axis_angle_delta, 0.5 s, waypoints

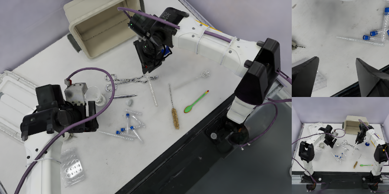R 358 -163 142, 21 20 -96, 29 92 25, 15. L 336 129 115, 8 -26 -96, -61 -78 16, 62. Camera 149 5 791, 19 -15 -97, -64 -77 -1

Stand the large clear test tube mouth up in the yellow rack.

right position: 10.4 -9.8 12.2; rotation: 0.14 -0.99 0.03 40.8; gripper: 0.0
left position: -2.8 -14.0 0.4; rotation: -0.53 0.10 -0.84 14.5; gripper: 3.8
